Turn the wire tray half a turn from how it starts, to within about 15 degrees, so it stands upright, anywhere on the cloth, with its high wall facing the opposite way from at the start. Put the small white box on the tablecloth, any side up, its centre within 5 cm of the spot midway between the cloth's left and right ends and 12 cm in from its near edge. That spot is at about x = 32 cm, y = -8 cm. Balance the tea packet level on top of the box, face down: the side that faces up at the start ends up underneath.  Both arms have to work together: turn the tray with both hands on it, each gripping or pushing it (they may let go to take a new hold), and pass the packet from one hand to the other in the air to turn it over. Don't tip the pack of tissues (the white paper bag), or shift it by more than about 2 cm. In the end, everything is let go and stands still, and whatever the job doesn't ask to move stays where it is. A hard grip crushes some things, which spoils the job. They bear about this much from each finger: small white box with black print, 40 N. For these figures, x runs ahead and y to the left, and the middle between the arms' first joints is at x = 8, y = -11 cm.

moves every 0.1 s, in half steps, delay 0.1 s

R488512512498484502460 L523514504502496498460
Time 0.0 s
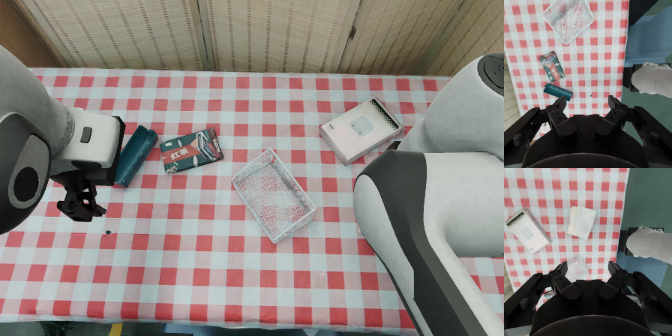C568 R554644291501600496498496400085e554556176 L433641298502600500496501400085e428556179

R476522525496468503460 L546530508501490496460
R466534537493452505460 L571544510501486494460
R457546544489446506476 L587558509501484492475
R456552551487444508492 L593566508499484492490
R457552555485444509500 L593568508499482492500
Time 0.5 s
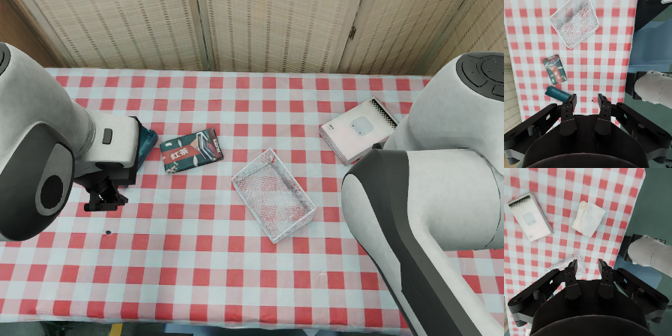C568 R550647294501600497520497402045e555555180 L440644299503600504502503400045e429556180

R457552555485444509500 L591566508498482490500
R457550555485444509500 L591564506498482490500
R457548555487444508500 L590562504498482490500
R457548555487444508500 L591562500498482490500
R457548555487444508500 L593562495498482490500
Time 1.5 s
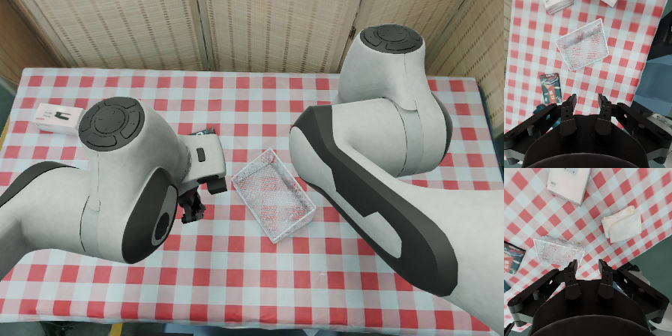C568 R536661310501599486580491441045e555549212 L470662300510599509523506403045e431552191

R458552560487446508500 L589560478498482490500
R458552560487444508500 L587560476496482491500
R458552560487444508500 L585560476496482491500
R458552560487444508500 L587560476496482491500
R458552558487446508500 L587560478498482490500
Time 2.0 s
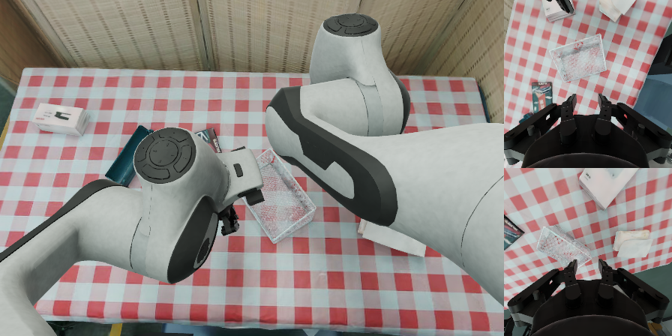C568 R529669320503598481597492477045e550551228 L487670297514598512534506406045e434550198

R458552558489446508500 L587560476498482490500
R455552555489446508500 L587562476498482490500
R455552553489444506500 L587562478496482491500
R452552551489444506500 L588566480496482491500
R454552551489444504500 L591568484496482491500
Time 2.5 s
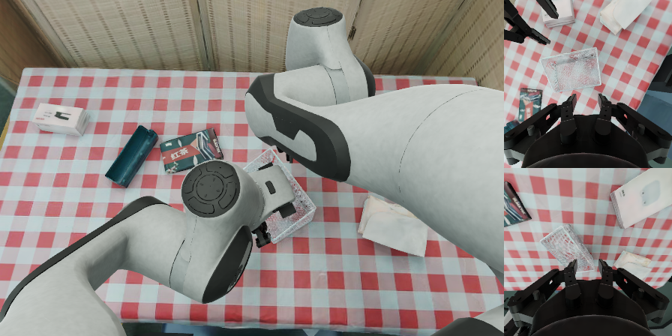C568 R523676328505598479600496508045e546555240 L499677294517597516543507410045e438550207

R458550546489446504500 L584570491496482491500
R465546541488450502500 L571568497495486493500
R474540533490456500500 L558564504495488493500
R486528523491470497500 L538548507493492495500
R489522516493476497500 L528544509495492495500
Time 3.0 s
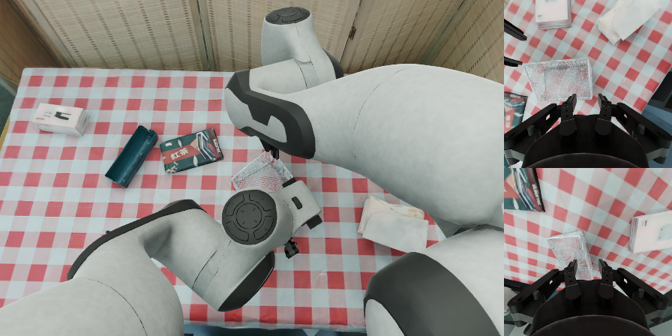C568 R516682335507597477593502537045e542560250 L512687291519597518551507414045e443550220

R490518512493478497500 L522540508495494495500
R489518508493478497500 L520538509497494494500
R489518506493480495500 L518538507495494495500
R489520506493482495500 L516536507495494495500
R491520508493484495500 L515536505495496495500
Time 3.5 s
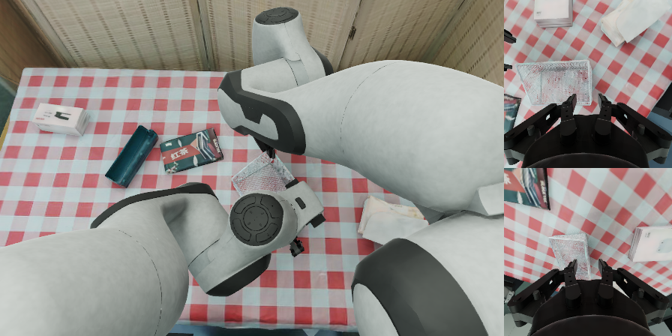C568 R513684336509597477588503547045e541562253 L514691293519596519554506416045e444552230

R491520508493484497500 L518536501495498497500
R493520507493484497500 L520534498495498497500
R497516507495488495500 L518528497
R499514504495490495500 L518522497
R501512504495494495500 L514518498
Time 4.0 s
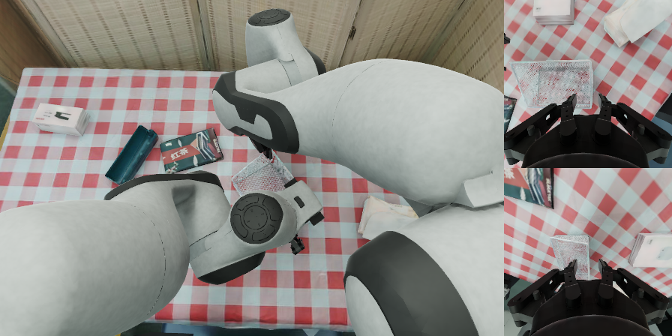C568 R511686337510597477585504553045e540563255 L515695294520596519556505417045e445553236

R500510502495494495500 L512516498
R502510502495494495500 L510514498
R502510502495494495500 L509516496
R501512504495496497500 L509514496
R499510504 L508512499
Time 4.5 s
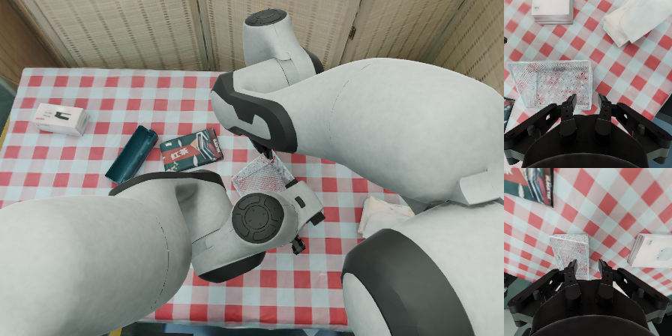C568 R511686337512596476584504554045e540563256 L515696293521596519556504417045e445554237

R501506504 L506508499
hold
hold
R502494498 L498494500
R502494498 L498494500
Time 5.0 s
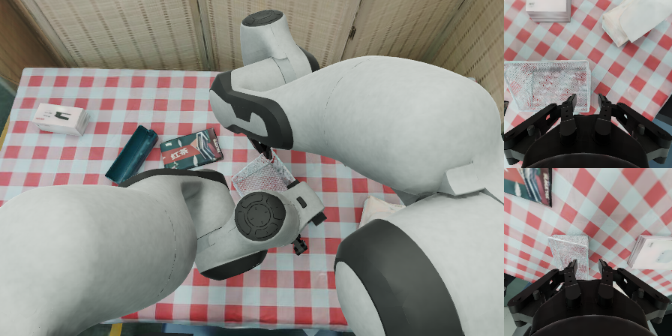C568 R511688338513596474583504555045e539565258 L516698293521596517556503417045e446555240

R501496496 L498494500
R501496496 L498494500
R501496496 L498494500
R501496496 L496494499
R501496496 L496496499
R501496496 L496496499
R497520494 L493520497500498500500
R492544491502496500500 L493542495500496500500
R492544491 L493542495
R491560496 L499558492
R492566499 L503566493
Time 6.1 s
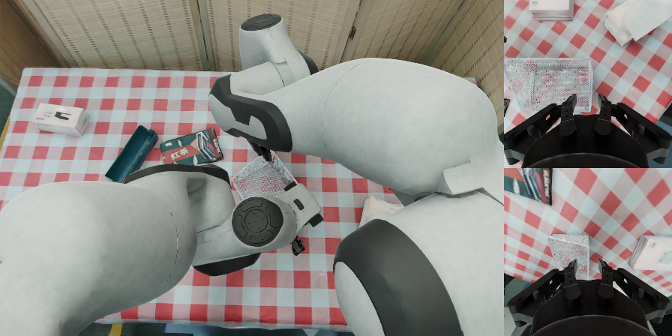C568 R511690336513596474583504556045e539566258 L515700293521596519558504418045e449556241

R494570503 L504570497
R497558505 L506560501
R497542505502500500460 L507546505498500502460
R497528507502502502460 L507530507498500502460
R495518507504502501460 L507520507500500500460
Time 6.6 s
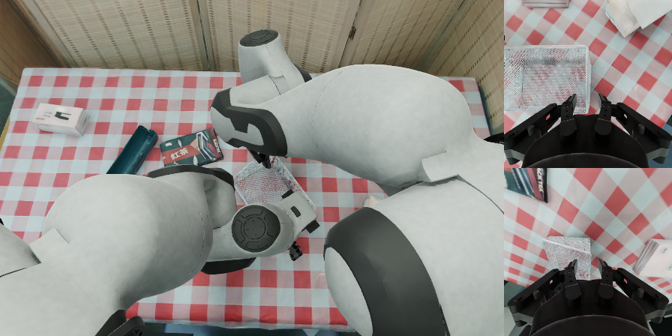C568 R511697336514596474582504557037e538568261 L515707292521596518558503419038e454559244

R496514509504502501470 L505514507500500500470
R496514509504502501486 L503514506500500500484
R497514505502502500495 L501516504498500500495
R497514505 L501516504498500502495
R497514505 L501516504498500502495
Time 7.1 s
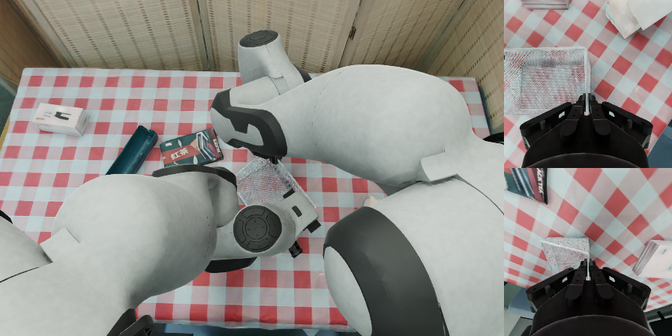C568 R510697336513596475582504557004e538568261 L516707292521596519558503419005e456559245

R497514505 L500516502
R496514503 L500514502
R496514503 L500514502
R496514503 L498514502
R496514503 L498514502
R496490503 L498490502
R496466503 L498466502
R496466503 L498466502
R496466503 L496468501
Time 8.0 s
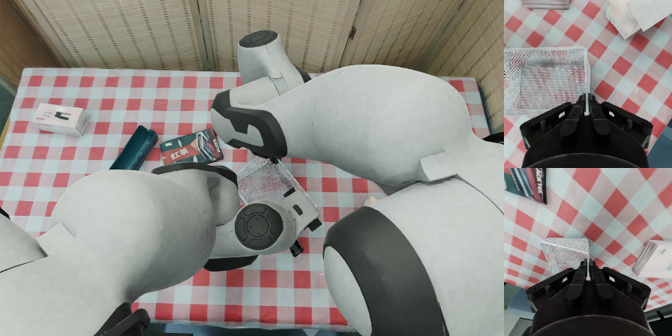C568 R511697337514596475582503557004e538568261 L516707293521596518558502419005e455559245

R496466501 L496470501
R496468501 L496472501
R496470499 L496472499
R497474496 L497474496
R497480494 L497478492
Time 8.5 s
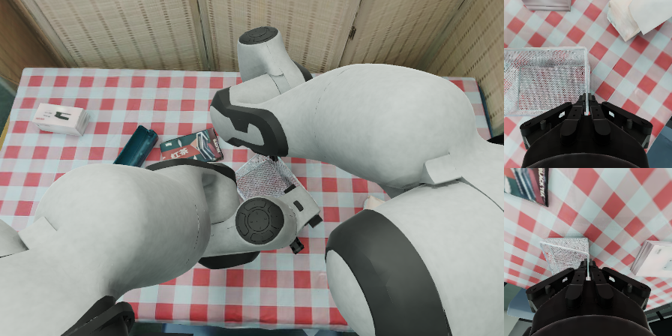C568 R510695338513596476582502557004e538567260 L516705294521596518559502419005e452558246

R499490494 L494484491
R497498494 L494492491
R495506497 L495498495
R494510501 L495502497
R496510503
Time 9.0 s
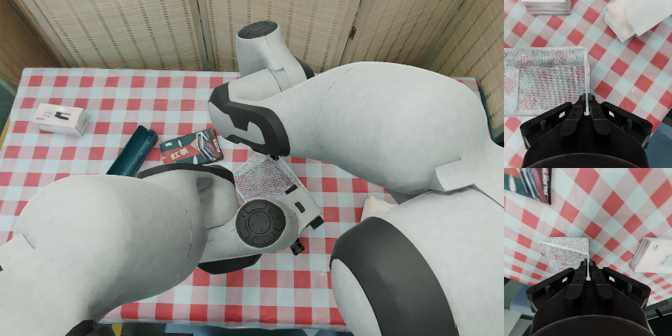C568 R510692337514596475582503557004e538566258 L516703293520596518558504418005e450557243

R498510502
R499510504
R499510504
R499508504
R499508504
R499506506 L503500504
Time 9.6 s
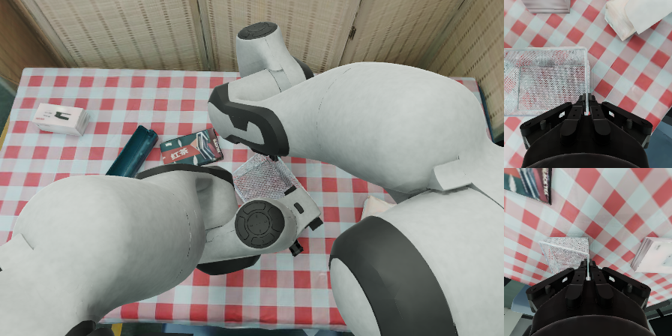C568 R510692336514596475583503556004e538566259 L515703292520596518557504418005e450557243

R499506506 L503500504
R499504506 L505500505
R499504506 L505500505
R501504506 L505500503
R501504506 L505500503
R501504504 L507500503
R501502504 L507500503
R503502504 L507498503
R503502504 L506498501
L506498501
L506498501
L506498499
L504498499
L504498499
R512500500502514502497 L491498497500516498496
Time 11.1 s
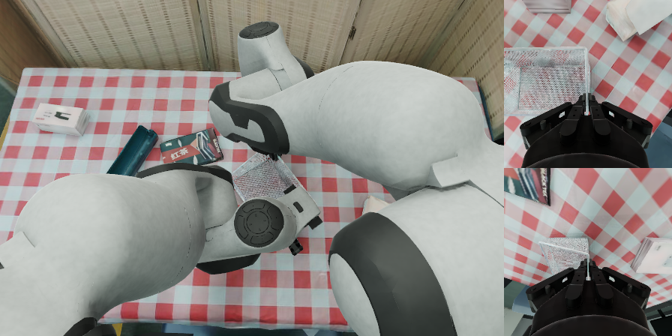C568 R510693337513596474583503556004e538566259 L515703293520596518558503418005e450557244

R524500498502532500497 L479500494500532498496
R533500494502546502497 L464500494500548498496
R537500489500554502497 L453500490500556498496
R537500481502556502497 L450500491500558498496
R537498477502558502497 L450500491500558498496
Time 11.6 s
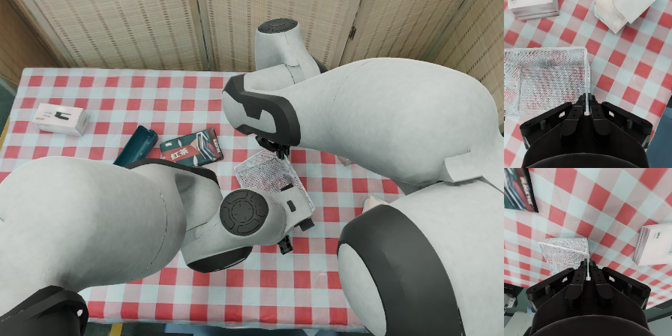C568 R516693338507596472594503534004e541566260 L510703294524596513537503407005e442557248

R535496471502558500497 L450500495500560500495
R537492467502558500497 L454502494500560500495
R538490461502558500497 L457502498500562500495
R539488458502558500497 L459504499498562498494
R538488454504558497497 L464504502498564498494
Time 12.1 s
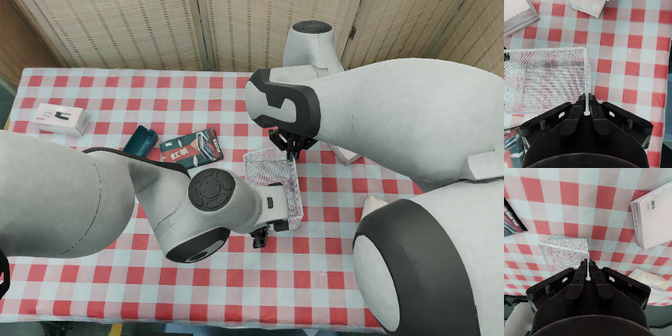C568 R521695336497596471600504503004e544565259 L502702296526596506507504400006e427558253

R540486454504558497497 L467504508495564497494
R538486452502558498497 L470504514495564497494
R536484451502558498497 L472504515495564497494
R533484449502558498497 L473504519495564497494
R529484446502558498497 L473504521495564497494
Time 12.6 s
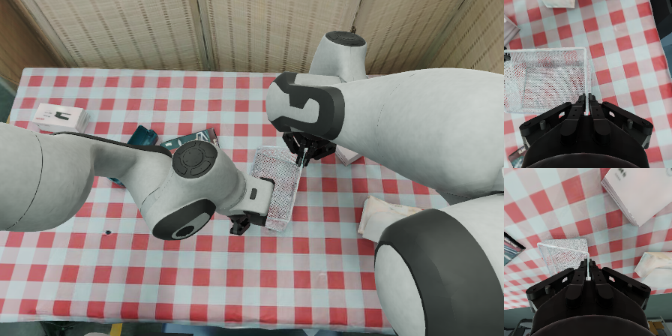C568 R527695332487596475593503465004e547562254 L494702302525597496469504405006e411564259

R525482445502558498496 L476504523495564497494
R522482443502558500496 L476502525493564497494
R518482444500558500496 L479502528493564497494
R516482442500560500496 L481502532495564497494
R512482443500560500496 L484502535495564497495
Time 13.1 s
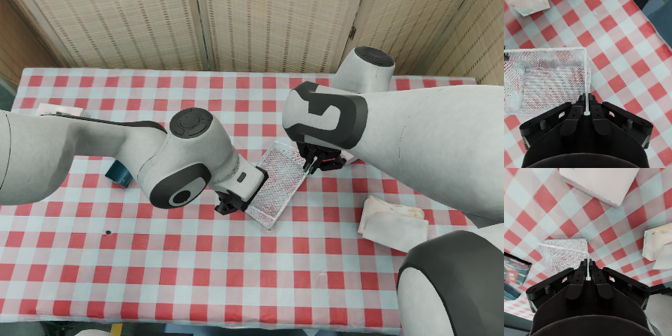C568 R531695328480596480578503437004e549558249 L490703309522597487440503420005e402571264

R508484442500560500496 L486502535495564497495
R506484442500558500496 L491504538495564497495
R506486442500558500496 L495506540495564497495
R502488445500558500496 L500508543496564499495
R498490443500560500496 L502510542496566499495
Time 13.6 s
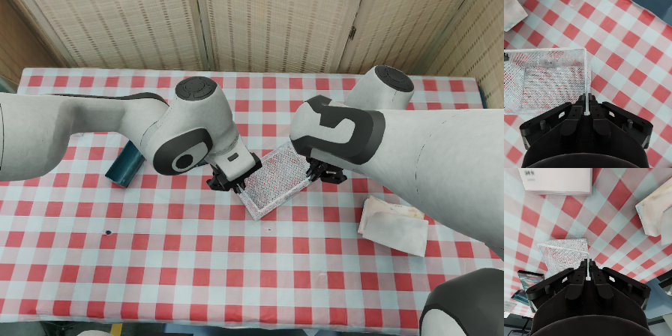C568 R532694323474596489551504414004e550555243 L487702319517597480417503445005e398579269

R494490444500560500496 L504510544494566499495
R486490446498560500496 L504510544494566499495
R480490447498558500496 L504510544494566499495
R475490450498558500496 L506510544494566501495
R471490450500558500496 L507510541494566501495
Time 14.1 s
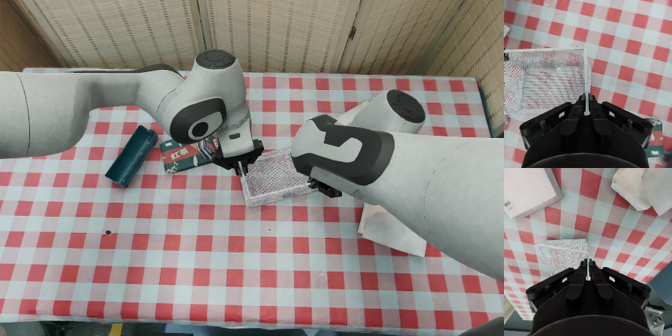C568 R531694318472596500513503401004e550553236 L489702332508597476402504481005e403587278

R467490451500558500496 L509510541494566501495
R465488453498558502496 L513510536492564501495
R461488454498556502496 L515508536492564503495
R460488458498556502496 L518508533492564503495
R456486461498556502496 L520508533492564503495
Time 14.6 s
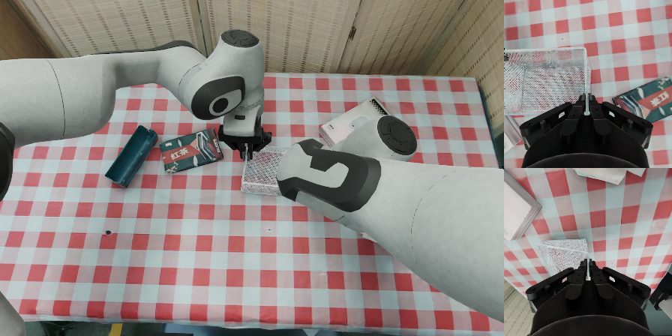C568 R527694315475596510477504403004e549551232 L493702342499597475402504518005e411593285

R455486463499556504496 L523508528492562503495
R453486466499556504496 L523506526492562503495
R452490470499554504496 L527512524492562503495
R450494472499554504496 L528516521491562506495
R451500476501552504496 L528522517491558506495
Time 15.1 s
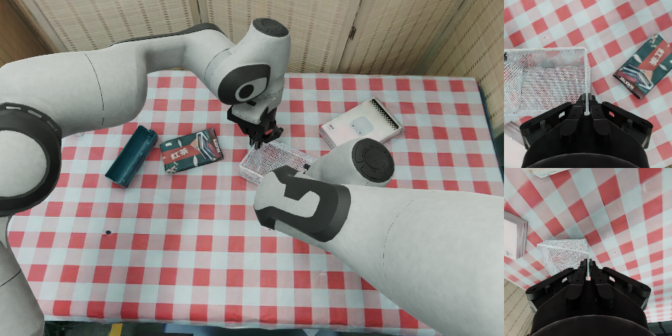C568 R522695312480596517447504415004e547551230 L498703350491597478413503549005e420598289

R454504482501548504496 L525526516491554506495
R461506487501538504496 L516528511491542504495
R466508492498530502496 L510528508492534503495
R471506495498524502497 L505526505492526503495
R473504497500522500497 L501524506492522503495
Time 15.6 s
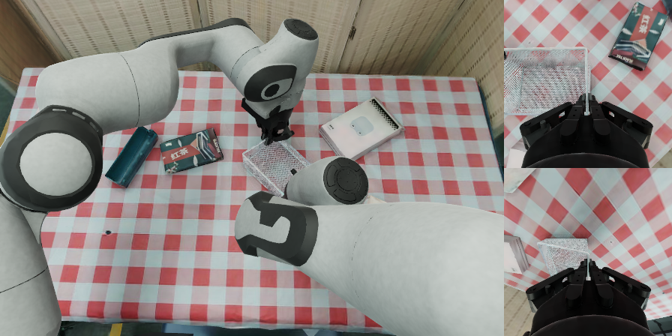C568 R516697311484596523425504434004e544552231 L505705353483597482432502573005e430603291

R473502497500520500497 L499520504493520505495
R477502496500518500497 L499520504493520505495
R482508493500510500497 L496526499493514505495
R490512492 L493530495492506503495
R494512489500500500540 L489528494492502503540
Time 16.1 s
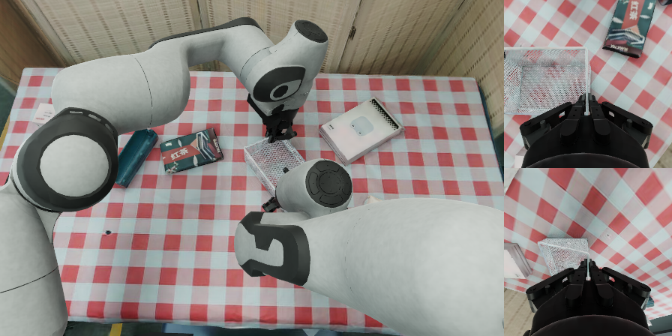C568 R513697312487596525417503444004e543552233 L508706355481597484442502581005e434605292

R494512489498498498540 L488528492492500503540
R494512489498498498540 L486528492492500503540
R497512484496496499529 L485524495494500503529
R498510480496494499517 L478516504496498503518
R500508478496494499500 L475508509497498505506
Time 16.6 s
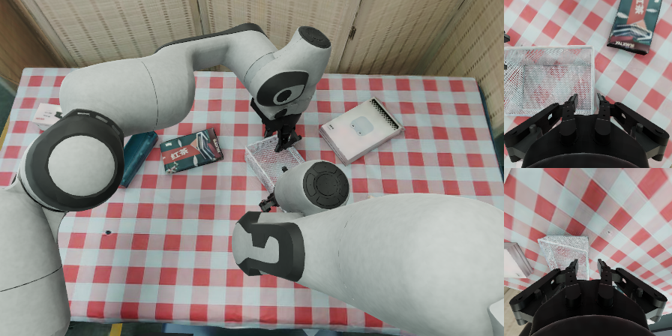C568 R512698313487595527416503446044e542553235 L509709353481596482443504582045e435607292

R502506479496494499500 L474504511
R507504484496494499500 L477502508
R510502486 L483502505
R508500488 L490500502
R504498491
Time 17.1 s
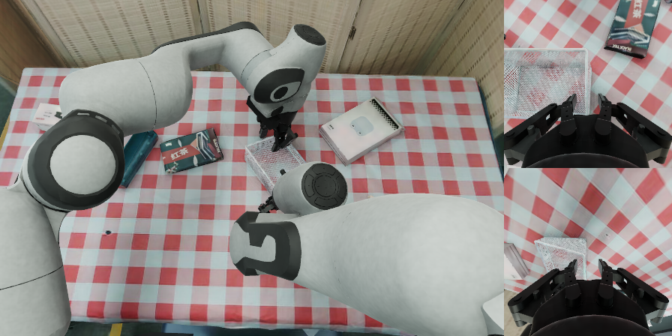C568 R511699312487596525417503444045e542553235 L506710354479596480441504581045e434608293

R501496494
R499494494
R499494496
R500492498
R502492498
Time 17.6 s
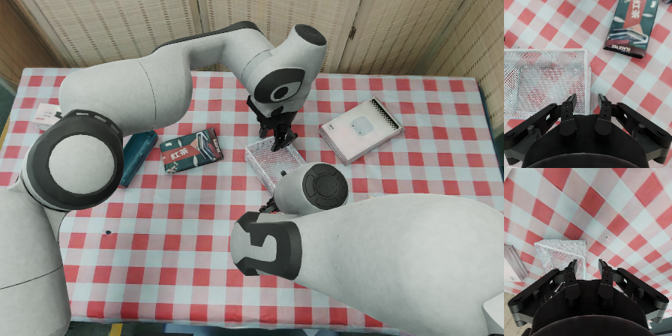C568 R512700311487596524417503444045e542553235 L506709354479596481442504581045e434608293

R502492500
R502494500
R502496500
hold
hold
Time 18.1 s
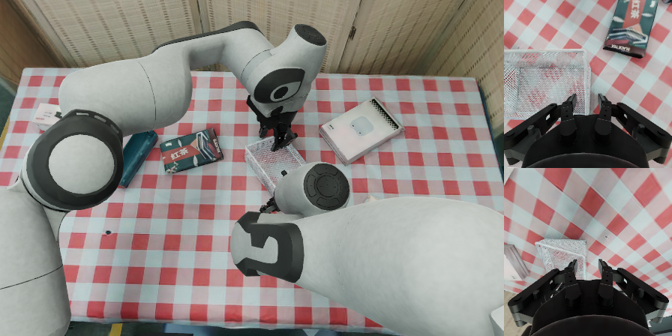C568 R512699311487596524417503444045e542553234 L506709354479596481442504582045e434608293

hold
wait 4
R503474493 L505472507
R506448487 L512446512
R506436489 L510418512
R508432490502500500500 L506396511
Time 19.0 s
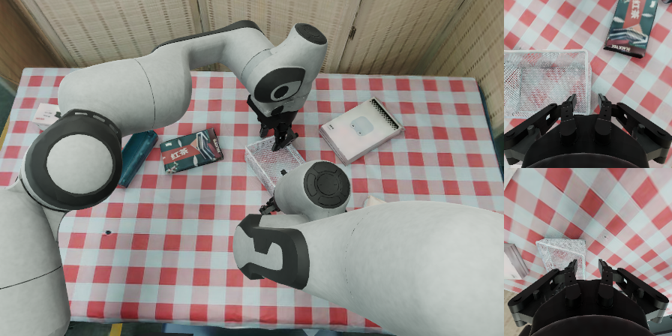C568 R512696310486596523418502443045e544552231 L507707354479596481442504582045e434607293

R504444499500494498500 L487386508502492502500
R499458508497488496500 L474386505502484502500
R493474519495482497500 L447408501504472501500
R490482532495480497500 L425432499505462503500
R485490543495476497460 L409460492505456503500
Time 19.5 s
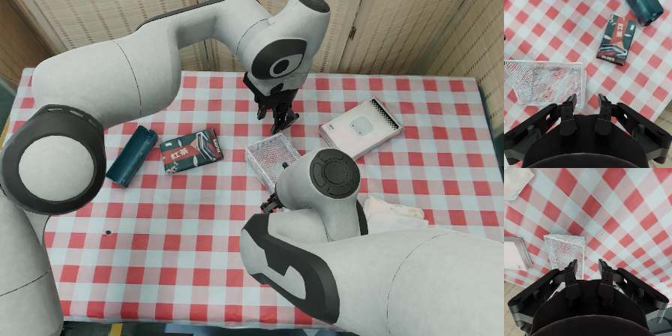C568 R511687309485597521422502438045e548549221 L504690359480597483438500578045e431600290

R480494548495476497460 L404480489507452503500
R477500551493476495460 L406492489506452501540
R475508551493478495471 L408494488509452503540
R475514553493476495487 L409492490509452503539
R478520557493476495500 L409490492509452504528
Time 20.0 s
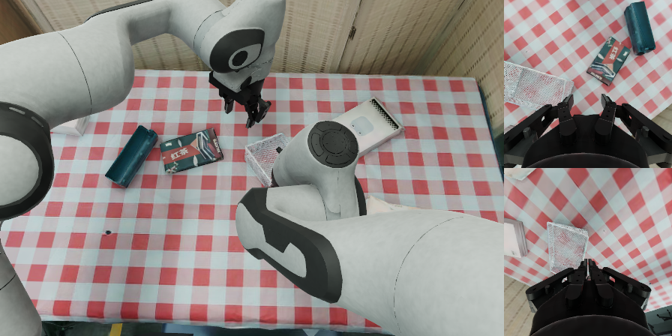C568 R509684314484597516431501427003e548550222 L485688360483597483420496560063e419592286

R480522558491476494500 L408488494511450504516
R480522558491476494500 L408488494511450504500
R480522560493476493500 L408488494511450504500
R480520560493476493499 L406488495509450504500
R482520560493476493499 L406488497509450504500
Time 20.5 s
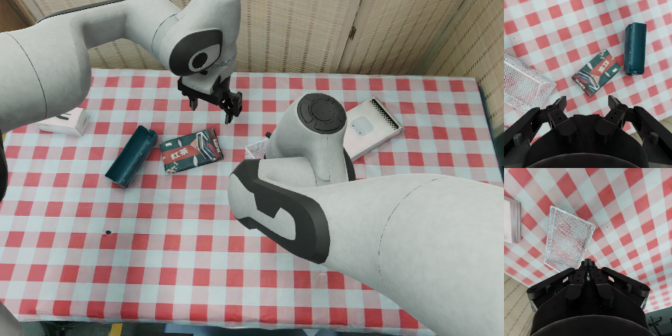C568 R505684320483598510443498418001e546551229 L467688362485598485407492536085e410586280

R484520560493476493499 L406486497511450504500
R484520560493476493499 L408486498511450504500
R487522561495476493499 L408486498511450504500
R487522561495476493499 L408486498511450504500
R487524561495476493499 L409486500511450504500
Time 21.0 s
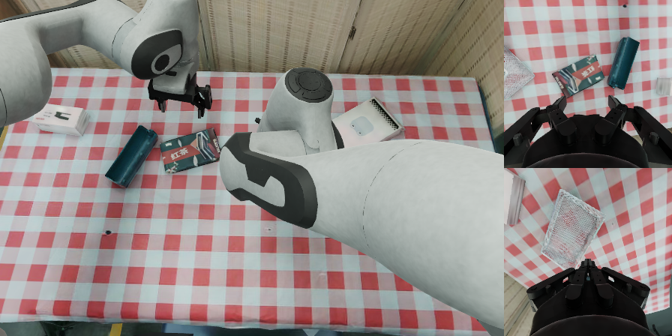C568 R501684327483598503457495410001e544553236 L447688364486598487401487507085e404581274

R487524561492476491499 L409486500511448502500
R487524561492476491499 L409486500511448502500
R487522561492478491499 L409486500511448502500
R487522561495478493499 L409484502511450502500
R487524561495476493499 L409484502513450504500
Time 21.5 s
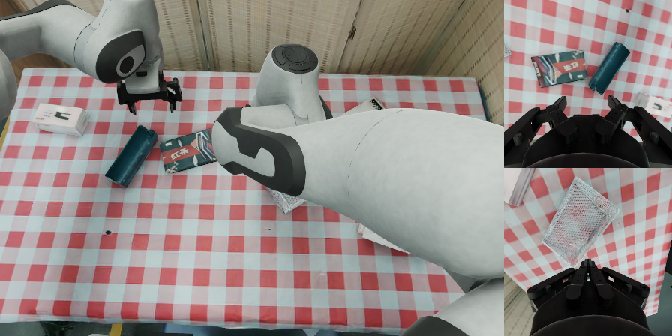C568 R498684332484599497469492405001e543556243 L431689366487599490403486482085e400577270

R487524561494476491499 L409482504513448504500
R487524561494476491499 L411482504513448502500
R487524561494476491499 L411482504513448502500
R485524562494476491499 L410482506513448502500
R485526562494476491499 L410482506513448502500
